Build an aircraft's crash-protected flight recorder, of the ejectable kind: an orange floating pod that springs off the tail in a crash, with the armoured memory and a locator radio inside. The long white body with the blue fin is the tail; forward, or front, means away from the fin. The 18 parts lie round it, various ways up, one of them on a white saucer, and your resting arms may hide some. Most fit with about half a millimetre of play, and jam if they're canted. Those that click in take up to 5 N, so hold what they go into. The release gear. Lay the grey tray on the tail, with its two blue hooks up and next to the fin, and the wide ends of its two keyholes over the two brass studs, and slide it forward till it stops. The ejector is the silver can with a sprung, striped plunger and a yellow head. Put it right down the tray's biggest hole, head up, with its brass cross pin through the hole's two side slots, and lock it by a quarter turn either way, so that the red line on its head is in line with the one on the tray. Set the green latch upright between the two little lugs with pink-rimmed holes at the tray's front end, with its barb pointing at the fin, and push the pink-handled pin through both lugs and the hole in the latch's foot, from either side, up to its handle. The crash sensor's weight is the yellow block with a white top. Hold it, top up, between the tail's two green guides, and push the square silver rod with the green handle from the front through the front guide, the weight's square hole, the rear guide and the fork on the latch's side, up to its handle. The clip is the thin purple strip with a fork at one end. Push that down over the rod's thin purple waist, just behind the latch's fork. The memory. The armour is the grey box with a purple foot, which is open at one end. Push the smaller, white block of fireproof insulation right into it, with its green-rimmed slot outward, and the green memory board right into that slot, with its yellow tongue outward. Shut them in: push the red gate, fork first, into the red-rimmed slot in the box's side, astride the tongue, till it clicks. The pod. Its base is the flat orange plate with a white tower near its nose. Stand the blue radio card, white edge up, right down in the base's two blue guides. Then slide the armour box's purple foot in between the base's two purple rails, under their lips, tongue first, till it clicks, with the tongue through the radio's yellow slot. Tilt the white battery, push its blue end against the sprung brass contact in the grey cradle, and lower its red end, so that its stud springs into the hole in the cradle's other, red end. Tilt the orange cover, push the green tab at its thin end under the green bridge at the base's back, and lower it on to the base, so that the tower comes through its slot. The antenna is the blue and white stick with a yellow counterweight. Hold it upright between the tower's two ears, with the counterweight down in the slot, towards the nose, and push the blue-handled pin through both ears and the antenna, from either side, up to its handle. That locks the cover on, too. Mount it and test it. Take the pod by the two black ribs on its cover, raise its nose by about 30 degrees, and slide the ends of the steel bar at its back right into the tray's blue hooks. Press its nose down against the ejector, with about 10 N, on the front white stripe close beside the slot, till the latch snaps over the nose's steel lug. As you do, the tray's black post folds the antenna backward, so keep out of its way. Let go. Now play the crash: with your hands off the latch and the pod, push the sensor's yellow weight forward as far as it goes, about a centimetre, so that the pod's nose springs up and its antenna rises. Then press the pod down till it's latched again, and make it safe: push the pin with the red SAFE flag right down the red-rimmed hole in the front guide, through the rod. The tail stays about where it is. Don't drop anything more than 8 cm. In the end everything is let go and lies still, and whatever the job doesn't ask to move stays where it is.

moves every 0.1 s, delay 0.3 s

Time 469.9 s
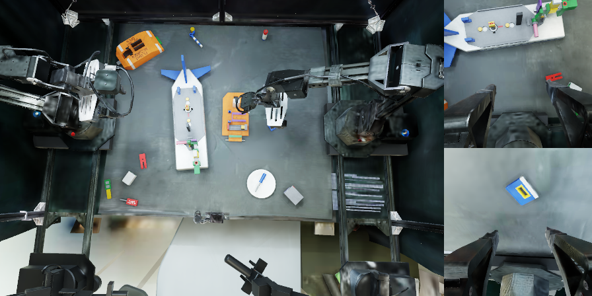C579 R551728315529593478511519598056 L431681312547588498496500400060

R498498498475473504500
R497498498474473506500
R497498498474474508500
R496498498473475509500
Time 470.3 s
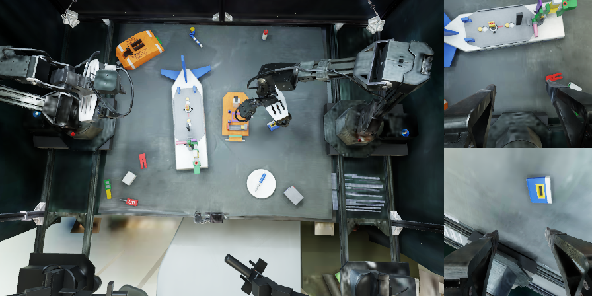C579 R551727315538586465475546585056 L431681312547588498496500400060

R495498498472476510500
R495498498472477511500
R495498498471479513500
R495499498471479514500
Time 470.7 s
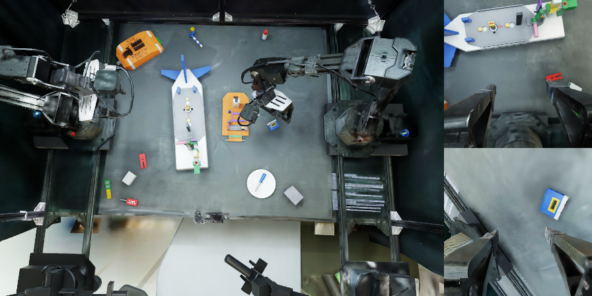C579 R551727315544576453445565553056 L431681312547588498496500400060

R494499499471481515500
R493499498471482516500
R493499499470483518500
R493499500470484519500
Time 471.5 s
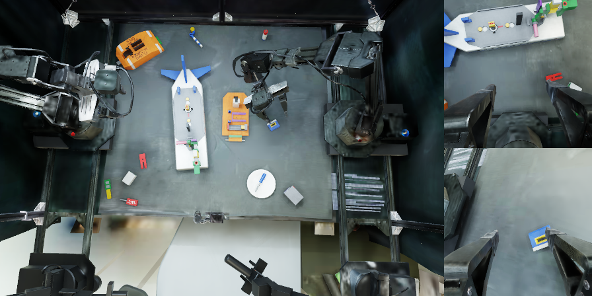C579 R547727315548553430414543473056 L431681312547588498496500400060

R494499501482495514500
R497499500488498508500
R498498499494499504500
R498497499497499502500
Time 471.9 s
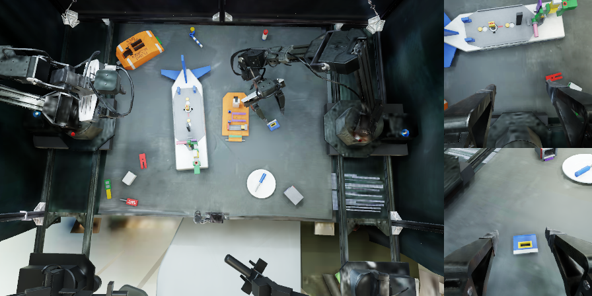C579 R545728316547542422413510452056 L431681312547588498496500400060

R499497499
R499498499
R499498499
R499498499
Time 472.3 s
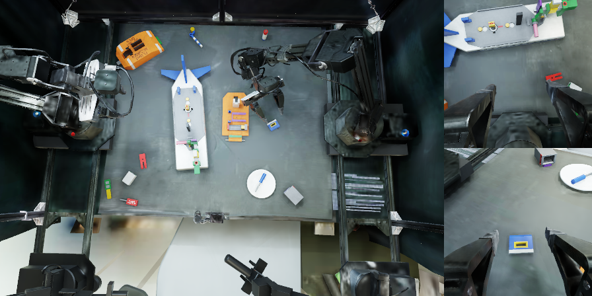C579 R545728316546539420413503451056 L431681312547588498496500400060

R499497499
R499497499
R499498499
R499498499
R499498499
hold
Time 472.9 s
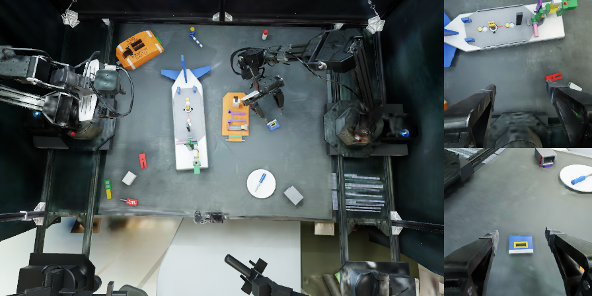C579 R545728316546539420413502451056 L431681312547588498496500400060

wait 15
R501505499
R501508499500501499500
R502516499
R502521500500501500500
R503521499
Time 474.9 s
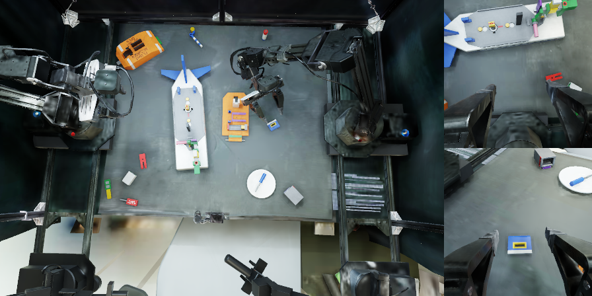C579 R544728316546538420413501451056 L431681312547588498496500400060

R503513500
R503511500
R502511500
R502511500
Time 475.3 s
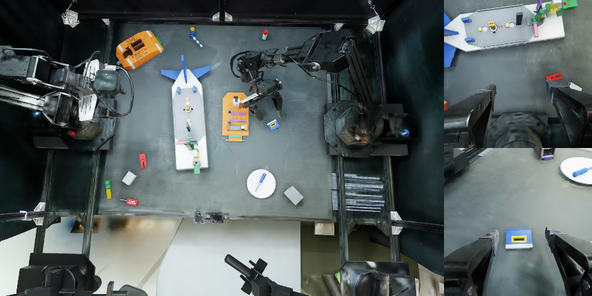C579 R544734316545538420413501451056 L431681312547588498496500400060

R502510501
R501510501500501500500
R501508501
R501507501
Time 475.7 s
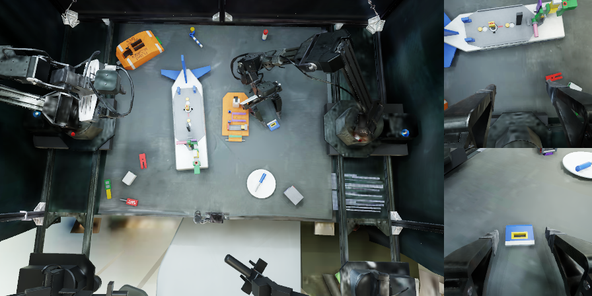C579 R545738315546538419413501451056 L431681312547588498496500400060

R500507501
R500505502
R500502502
R500502501
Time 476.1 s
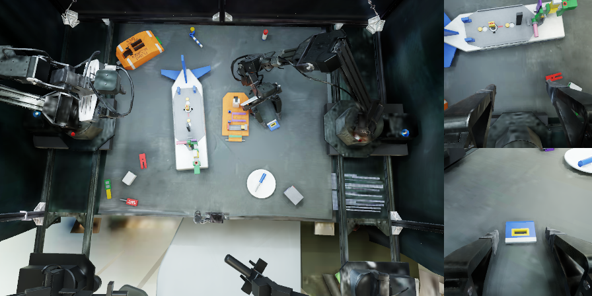C579 R545740315545537419413501452056 L431681312547588498496500400060

R500503501
R500502501
R500502501
R500502501
R500503501
R500503501
R500502501
R500502501
R500502501
R500502501
R500502501
R500502501
R500502501
R500502501
R500501501
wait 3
R501502501
hold
R500501501500500501460
R500501501500500501460
R500501500501500501460
R499500500501501501465
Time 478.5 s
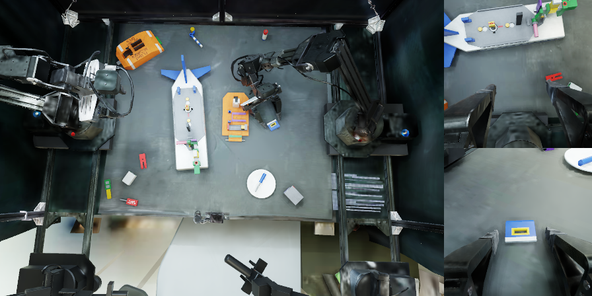C579 R545741315545537419412501452049 L431681312547588498496500400060

R499500500500500501465
R500500500500500501465
hold
R499500500
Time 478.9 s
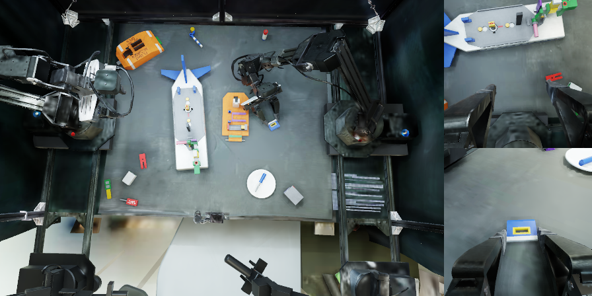C579 R545741316545537419413501452036 L431681312547588498496500400060

R499499500
hold
R500500500
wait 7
R500497500
R500493500
R500478500
R500464500
R500448499500500499490
R501441499
R499449500507501493490
R497458502513502488490
R492474505521503484490
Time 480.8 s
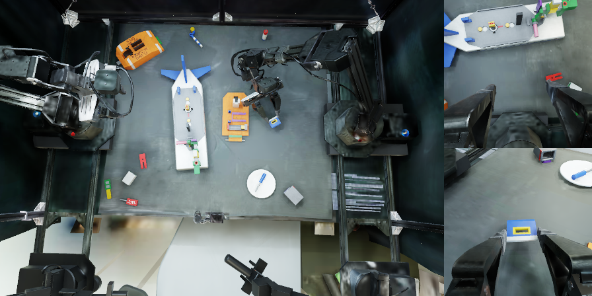C579 R545732316545538419413500452036 L431681312547588498496500400060

R487484505526503482490
R484490505529505481490
R483492506531507482490
R481492506531508483490
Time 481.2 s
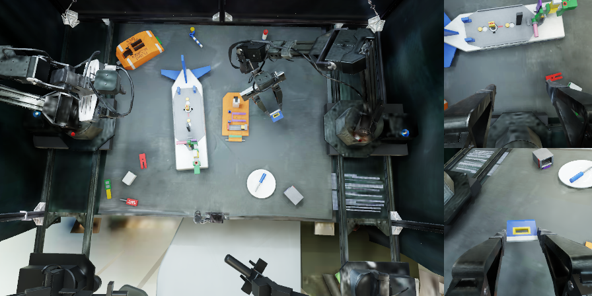C579 R543719318549543424413525458036 L431681312547588498496500400060

R480493505532510484490
R479494504532512486490
R479497503531513487490
R477499502531514489490
